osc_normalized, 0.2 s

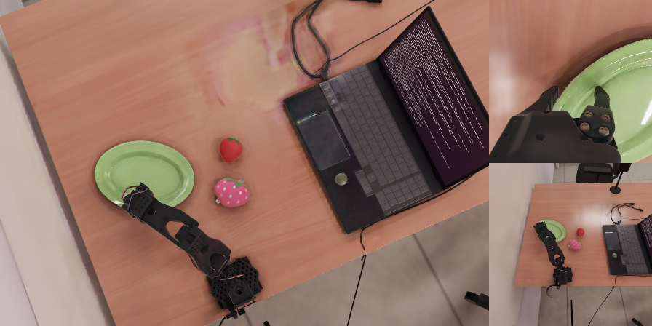R 217 112 18, 1 1 -100, 99 10 1, 39. Camera -96 15 1587, 19 -9 -98, -44 -90 0

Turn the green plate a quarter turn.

[-0.049, -0.105, 0.006, -0.004, -0.011, 0.453, 0.35]
